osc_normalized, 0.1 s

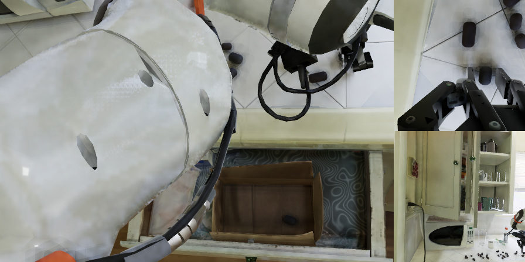R 471 -482 21, -1 1 -100, 98 -20 -1, 33. Camera 174 -311 711, 38 11 -92, -35 -90 -26

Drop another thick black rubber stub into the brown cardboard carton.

[0.000, 0.000, 0.000, 0.000, 0.000, 0.000, 0.26]
